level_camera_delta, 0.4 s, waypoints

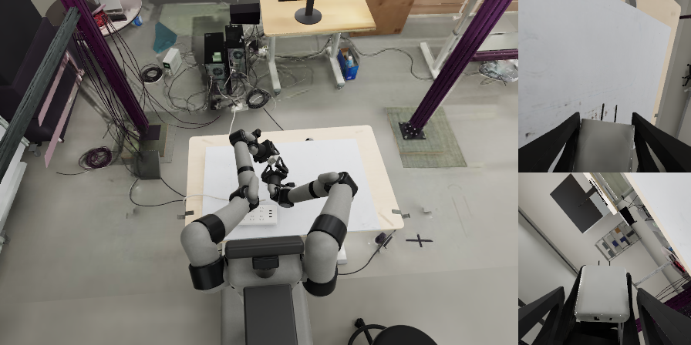R 59 1159 730, 5 9 99, -63 77 -4, 67. L 54 1162 770, 65 73 22, 72 -68 13, 50. Camera 1300, -1 86 50, 100 1 0

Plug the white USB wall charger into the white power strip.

R497499501500500502501 L500500500500500500459
